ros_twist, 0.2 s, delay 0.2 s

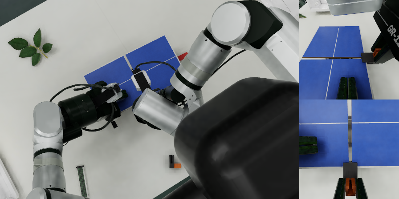R 278 -9 109, 25 -3 -97, -11 -99 1, 14. L 351 47 102, -9 -85 -52, -99 11 -1, 0. Camera 156 80 1167, 13 -9 -99, -56 -83 0

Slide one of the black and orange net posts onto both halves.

right_twist: {linear: {x: 0.011, y: -0.001, z: 0.000}, angular: {x: 0.00, y: 0.00, z: 0.00}}
right_gripper: {position: 0.000}
left_twist: {linear: {x: 0.001, y: 0.002, z: -0.001}, angular: {x: 0.00, y: 0.00, z: 0.00}}
left_gripper: {position: 0.000}
